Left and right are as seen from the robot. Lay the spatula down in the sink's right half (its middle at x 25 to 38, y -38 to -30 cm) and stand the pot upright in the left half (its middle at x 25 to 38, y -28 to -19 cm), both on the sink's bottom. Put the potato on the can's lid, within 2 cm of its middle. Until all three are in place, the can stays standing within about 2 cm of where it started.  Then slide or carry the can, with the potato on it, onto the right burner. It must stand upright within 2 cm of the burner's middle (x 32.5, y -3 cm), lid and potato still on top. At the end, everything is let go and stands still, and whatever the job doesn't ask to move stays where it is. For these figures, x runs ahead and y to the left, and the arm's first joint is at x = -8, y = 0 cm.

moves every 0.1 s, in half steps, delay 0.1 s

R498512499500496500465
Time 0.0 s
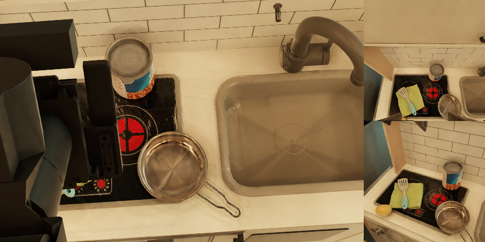C573 R473634286495569573600499508073

R496522500500494500465
R488552500503484499478
R480584498503474499500
R480582495500474500507
R478582501503470499500
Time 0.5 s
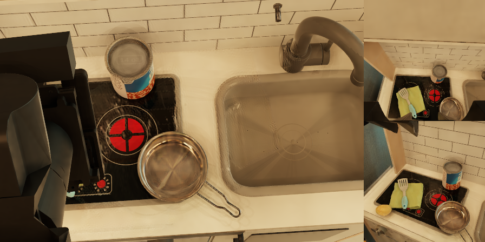C573 R471642286490568573599498515037

R475574511511468502500
R472588509512464500500
R471596506509462501500
R470592508512460500500
R471592511513462501500
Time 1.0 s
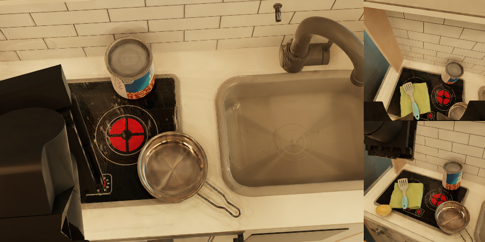C573 R467656286476564573594498533037

R471602506510462499500
R473606503507462500500
R476598502507466500500
R480596498504472500500
R481596493502476501500
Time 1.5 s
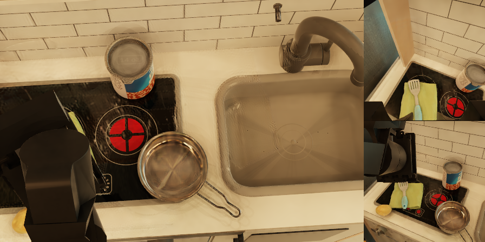C573 R463673288462561570587496550037

R486572492500482500500
R491570492498486499500
R492568493498490499500
R494562490497492501500
R496570479491494499500
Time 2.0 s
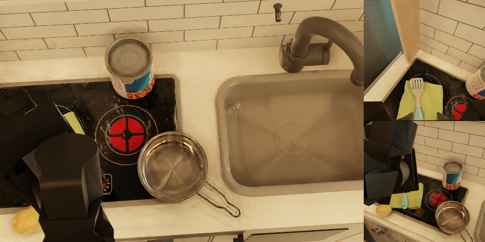C573 R461684289458560568583496555037

R494564478493496500500
R495558481493496500500
R496558475490498501500
R497554473490498501500
R497546473491498499500
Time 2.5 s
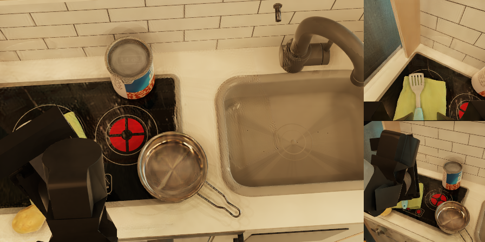C573 R461690290458560568583496556037

R497548470488498500500
R498548468488498500500
R498550468488498500500
R498552464487498499500
R498552464486498501500
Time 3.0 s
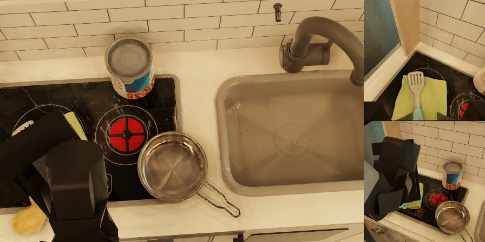C573 R461693290458560568583496556037

R498550464487498499500
R497546466487498499500
R499540467488498500500
R499536467488498500500
R499534467488498500500
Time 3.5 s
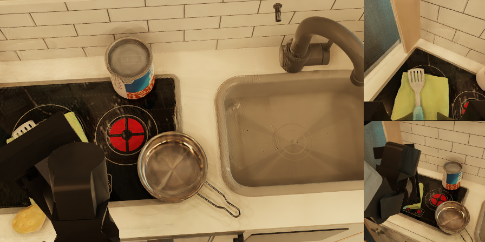C573 R461695290458561567583496556037

R498536464487498499500
R498536464487498499500
R498532468488498500500
R498518480493498500500
R498506492
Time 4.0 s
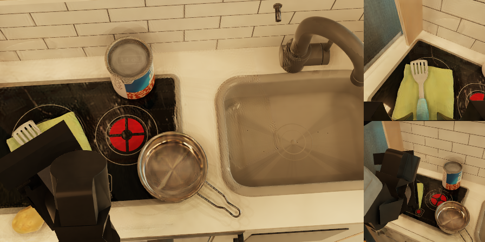C573 R461699285458564564583499556037

hold
hold
R497498501500498500463
R499498502500498500463
R499498502500500500477
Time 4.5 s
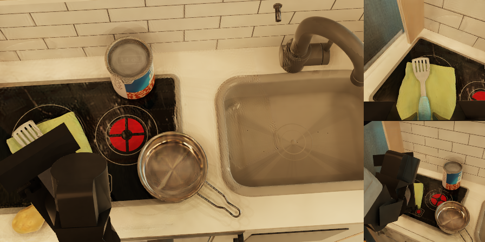C573 R461699285457564563583500556016

R499498502500500500485
R500500500500500500485
R500500500500500500485
R499498502
hold
R502490504
R507482509
R515458514
R522434522498500499490
R527418530
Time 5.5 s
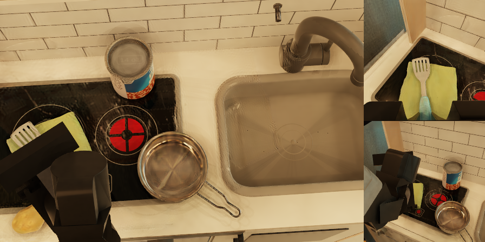C573 R461696286456565562582500557016

R528418531
R523442516
R519464504493500500490
R512482495493500500490
R509486496
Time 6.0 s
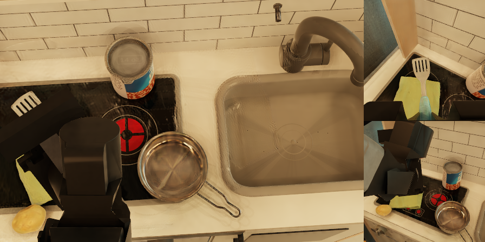C573 R465686291456564563582499558016

R509482501
R509480505
R509478508
R507478511
R506484510
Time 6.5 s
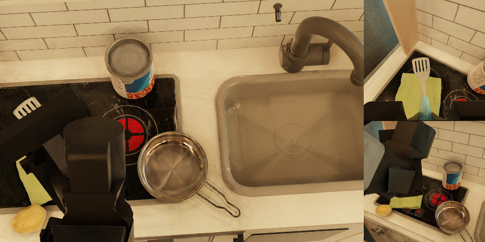C573 R465685290456565562582500557016

R502492504
hold
R499502497
hold
hold
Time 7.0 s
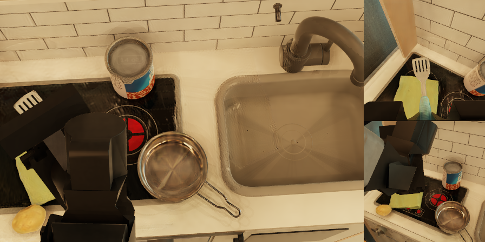C573 R466684291456564563582500557016

hold
R505500499500506500490
R511500497500510500490
R525500494500526500490
R540502491500542500490
R555506486498554499490
R564508486498562499490
R570506492500568500490
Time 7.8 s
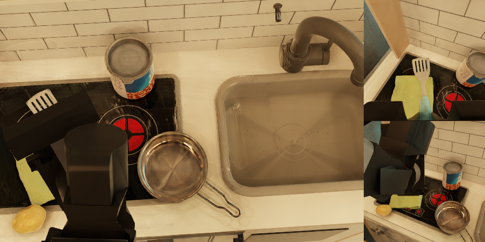C573 R470682289467565569591500542016

R571504493503570499490
R573506494503570499490
R575506495503570499490
R578506497503572499490
R581506496504572500490
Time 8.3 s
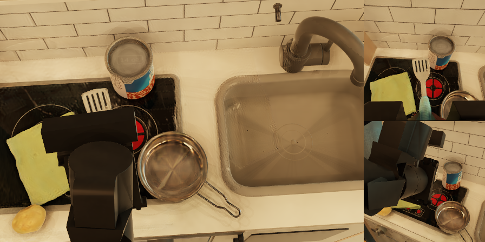C573 R481682288495566575600500507016

R583508497505570499490
R583510500505568499490
R585512506505566499490
R586516511503566499490
R592522521503566499490
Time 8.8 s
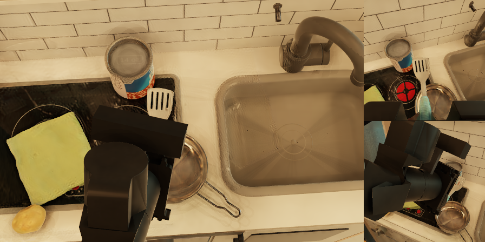C573 R495683287522566572596500471016

R595518535505564499490
R598518543506562497490
R598520546506560497490
R581518540506548497490
R580522538506550497490
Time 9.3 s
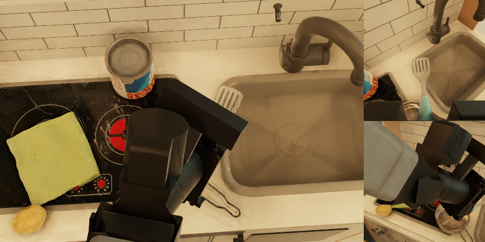C573 R511687294544567560581499442016

R579530535505554496490
R564528526504544498490
R563536519501548498490
R562542513498554499490
R563554516496562500490
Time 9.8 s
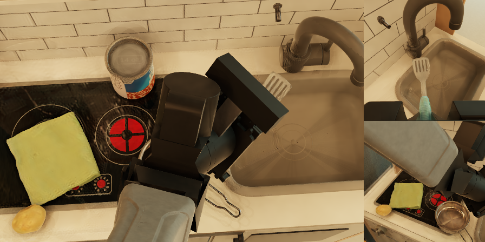C573 R523689302558564550564501424016

R558562508494564499490
R548566500494564499490
R545568498492564498490
R547574502494554499490
R551580509497544498490
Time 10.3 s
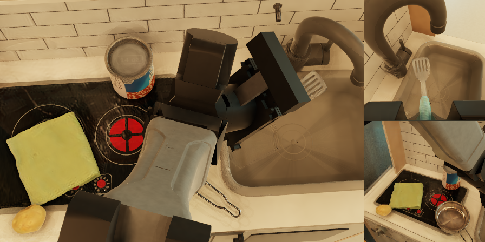C573 R532696311570565529536502407016

R554588504495528497490
R555590497495518497490
R543578493496510495490
R539566497499506495490
R533552508501504494490
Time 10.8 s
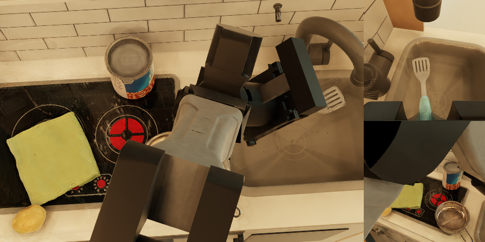C573 R540709310572567519526499403016

R531546514504504493490
R528544512503502495490
R522544506
R517542503
R514540504
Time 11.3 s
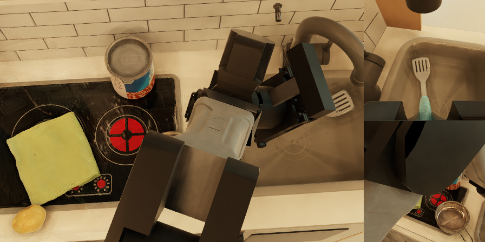C573 R544713311573566518525499403016

R513540505502502497490
R515542506
R514542504
R512538500
R509532501
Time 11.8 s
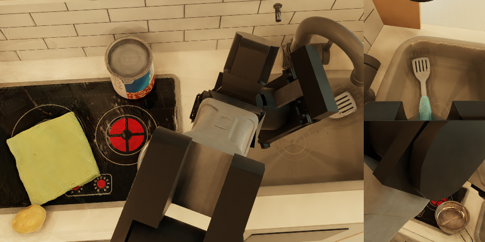C573 R546715312574565518525499403016

R505530503
R503530502
R503530502
R503530502
R503526499
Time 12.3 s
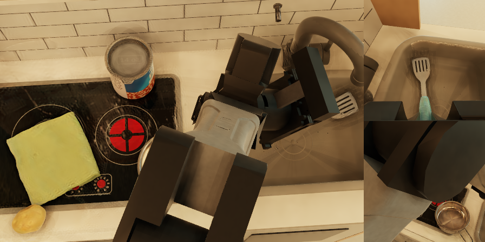C573 R546717312574565519525500403016

R503514499
R503502502
hold
hold
hold
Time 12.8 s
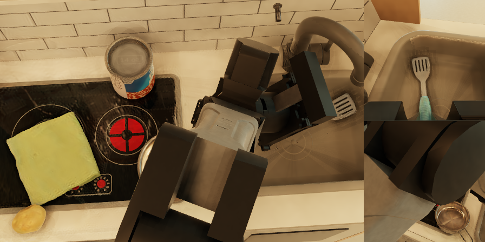C573 R546719312574564519525500403016

hold
R501500498497502501518
R501500498497502501518
R500500496497502501517
R499502490
R488492488
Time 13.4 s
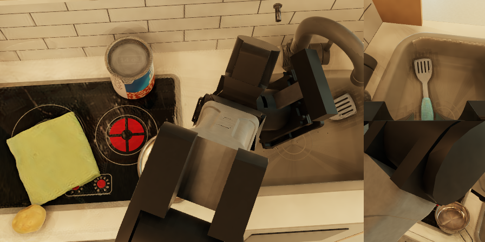C573 R546719314574564520525501403032

R480480491
R462456485
R448430481
R429404482499496502500
R422386487502490504500
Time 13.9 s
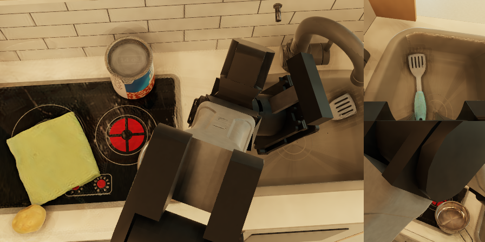C573 R542715309574566516524496403032

R429392491501476510500
R436410483498464515500
R439434474491454520500
R437450470486446524500
R440454467485440526500
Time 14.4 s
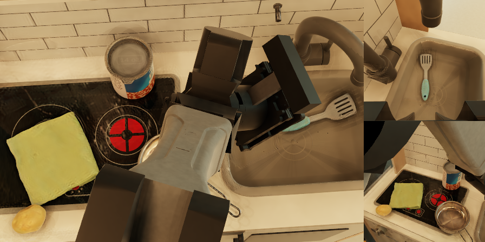C573 R532699308566570528541498409032

R444454465484438528500
R454452459483438525500
R459454455483436525500
R460460449481436524500
R463464444479434525500
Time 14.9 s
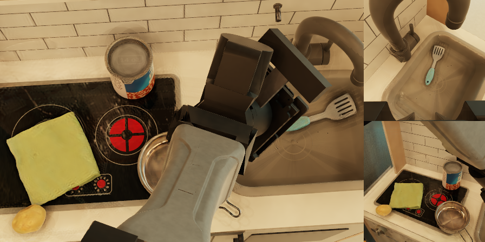C573 R528692303546580540568497427032

R465472440477434524500
R464474439478434522500
R463476448479434520508
R462472457480436518508
R465468465482438515505
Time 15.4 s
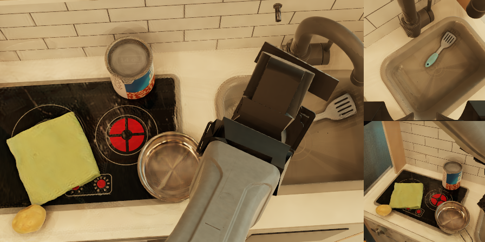C573 R526691292523590537589496454041

R469468470485440514500
R470474468484440511500
R472480465482442510500
R472484465481442509500
R471488467479442508500
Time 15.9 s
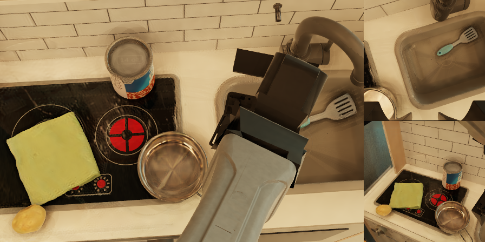C573 R524689287508595531599496485041

R471492467477444507500
R469498466474444508500
R469502466471444506500
R466500471472442504500
R463496476471442502500
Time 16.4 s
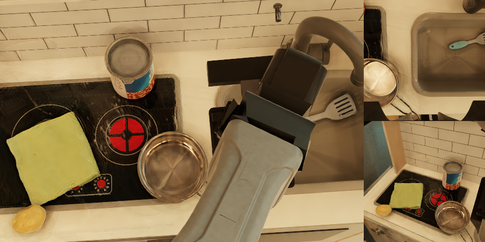C573 R523688282500598518599497515041

R466494478473444498500
R473492479474444494500
R480490479473446491500
R482488483472446488500
R485486486473446487500
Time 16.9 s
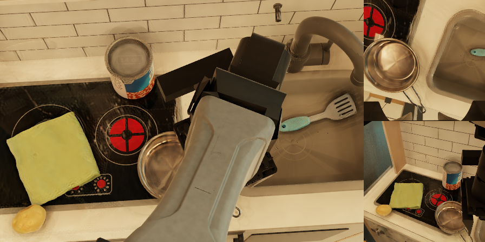C573 R519688280500600503589499546041

R484488488474446485500
R484488491475446483500
R484492495478450482500
R485496498481452482500
R487506499486460485500
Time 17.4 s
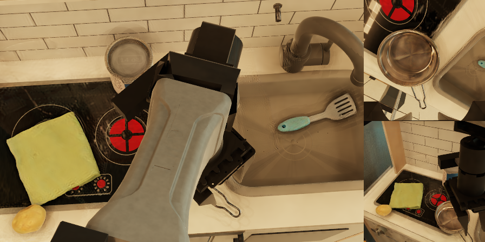C573 R516687280511599493570497571041

R488516497489468487500
R489534491491480492500
R490548489493488496500
R491546495497492498500
R491538499500494500500
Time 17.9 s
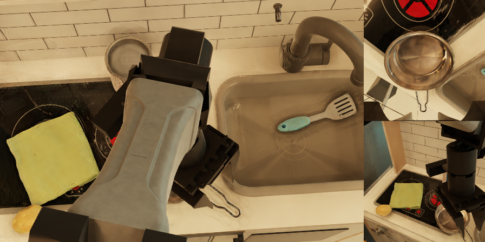C573 R515691279516598488562500579041

R492530502502494501500
R492524502
R491524499
R490528497
R490526497
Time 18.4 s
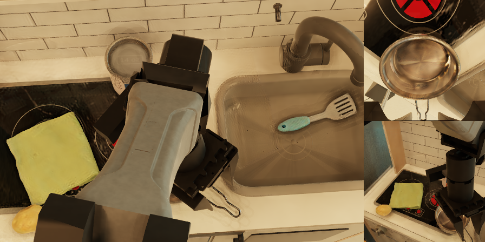C573 R515694280516598489561499579041

R490528494500496500500
R490528494497496501500
R489524496
R490518497
R491510499
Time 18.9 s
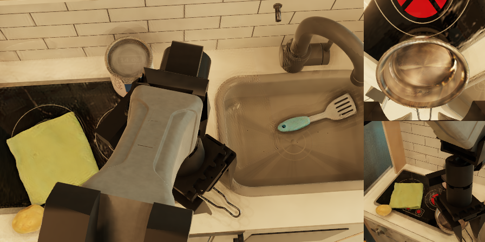C573 R515698279516598487561501579041

R490508501
R490508501
R490508501
R491506499
R494504499
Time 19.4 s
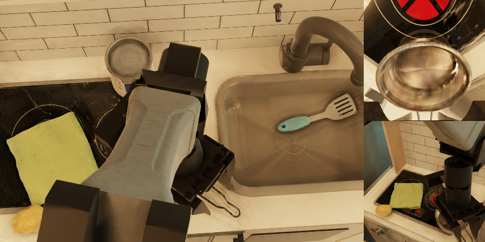C573 R514699279516598487560501580041

hold
hold
hold
hold
R500498500500500500460
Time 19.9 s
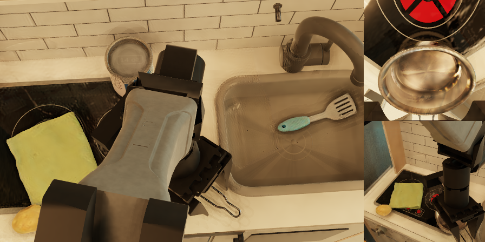C573 R514699279516598488560500580041

R500498500500500500460
R500496500500500500474
R500496500500500500482
R500498500500500500482
R500498500500500500482
hold
R500496500
R502488504
R506478506
R512460512
R518440520
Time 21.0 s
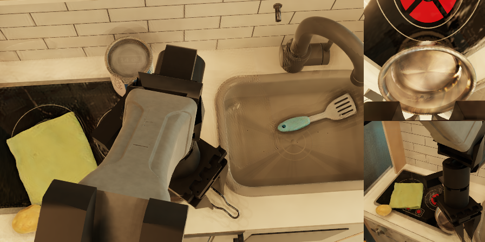C573 R514699279516598487560501580019

R521438524
R518444520
R515458506
R514468496
R514472496
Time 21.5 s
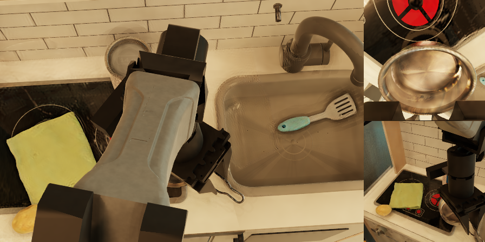C573 R514693283516598488558500581019

R512474500
R512474503
R511474504
R511476504
R507482504
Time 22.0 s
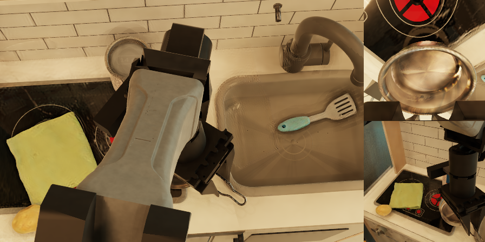C573 R516692282516598487559501581019

R503486502
R501492503
hold
hold
hold
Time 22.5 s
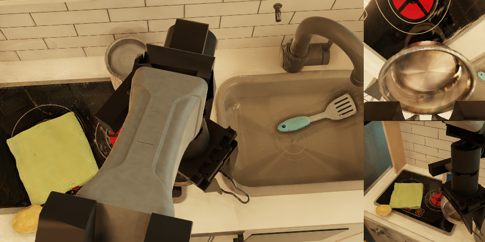C573 R516690282516598488559500580019

hold
R509500505501496498490
R518500508501492498490
R545500522501482498490
R569500533501472498490
R559504530500474500490
R561516526496470500490
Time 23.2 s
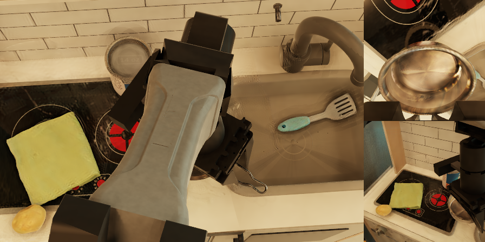C573 R525686286518598493552497585019

R561530526493464500490
R568538530492460502490
R577550531492458502490
R583560532493456500490
R583566537496454500490
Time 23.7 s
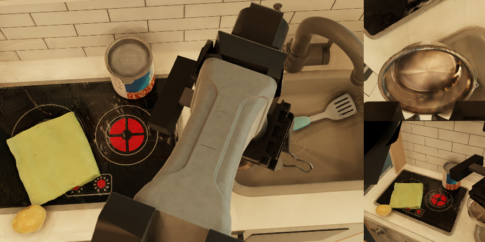C573 R538687290519598495534498594019

R555560532498464499490
R551564544501466498490
R551568555501464498490
R545568554501470498490
R537582545503478499490
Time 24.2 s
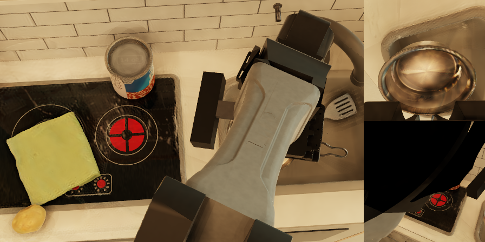C573 R550692297521598499514498599019

R527594532502484501490
R516604523502490501490
R508608518
R502596513503498502490
R497586505
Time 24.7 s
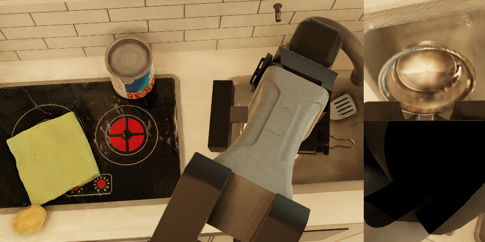C573 R553702300522598500508498600019

R492582498500500504490
R487582490497500505490
R484586484494500506490
R483582481493500508490
R482580480493500508490
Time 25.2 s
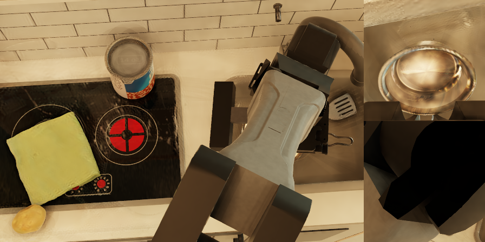C573 R554706301523597502508496600019

R482578480493500508490
R482580480493500508490
R480580479493500508490
R480576479493500508490
R482570480493500508490
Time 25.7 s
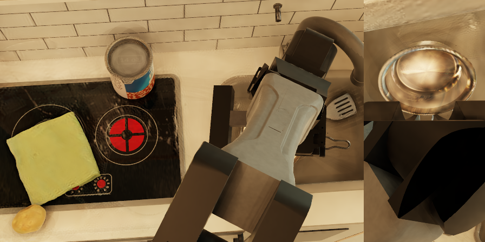C573 R554709301523597501508497600019

R482566483494500506490
R482564483494500506490
R482564483494500506490
R483556481493500508490
R488536488497500505490
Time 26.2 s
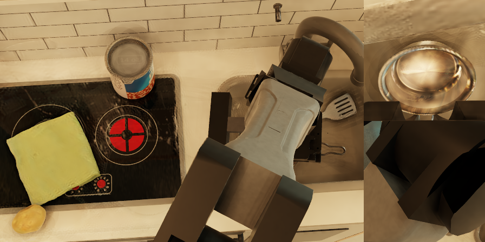C573 R552716298521598498508500600019

R495510501
R498498508
R497498505
hold
hold
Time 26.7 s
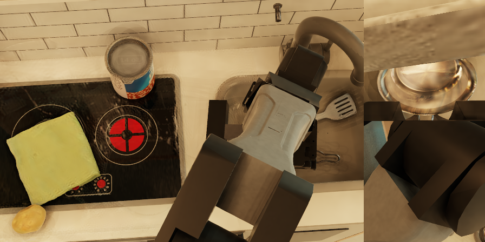C573 R552717298521598498508500600019

hold
R497498501501500503518
R497498501501500503518
R497498501501500503518
R500496500
R501480503
R500466504
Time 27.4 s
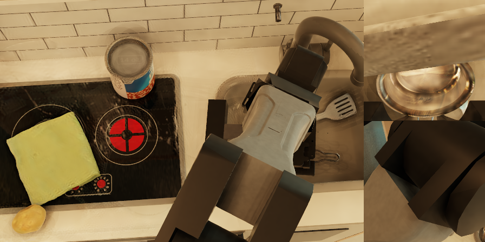C573 R552718298520598499508499600037

R497436498498502499500
R493404491498504499500
R471394478499514502500
R450400471501522503500
R434426459499524506500
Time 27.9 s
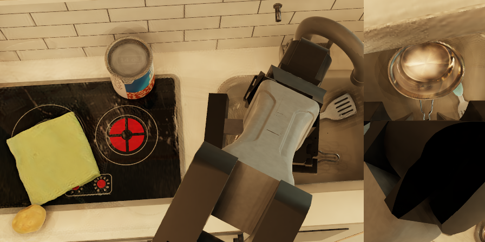C573 R550707297519598500513497599037

R415452455496530511500
R408464455495534516500
R414462461497536517500
R413456467502540517500
R410450471505542519500
